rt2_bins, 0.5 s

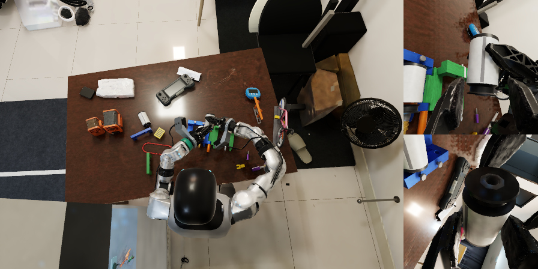R 369 -33 163, 44 83 -35, -7 42 90, 40. L 328 -15 169, 70 -65 -28, -21 -57 79, 52. Camera 1 -12 1078, 31 2 -95, 1 -100 -1

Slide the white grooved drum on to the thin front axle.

0 128 127 127 127 128 128 255 120 135 131 128 128 128 85
